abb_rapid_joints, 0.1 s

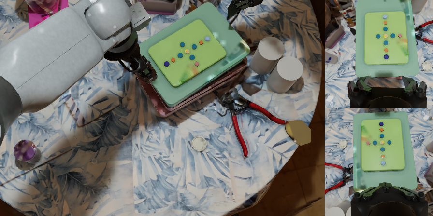R joints 55 59 -131 56 65 19 -69, 587 -305 242, -6 27 -96, 98 22 0, 0. L joints -54 -86 107 -75 -94 37 31, 533 -65 242, 6 -27 -96, -97 -22 0, 80. Camera 153 25 1123, 29 -10 -95, -33 -94 0
T_ROB_R: MoveAbsJ [55.2,59.4,-131.3,56.0,65.2,18.7,-69.2], vmax, fine, tool0;
T_ROB_R: g_MoveTo 0.0;
T_ROB_L: MoveAbsJ [-54.2,-86.3,107.3,-75.2,-93.8,36.5,30.7], vmax, fine, tool0;
T_ROB_L: g_MoveTo 80.2;

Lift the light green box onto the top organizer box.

Stop;
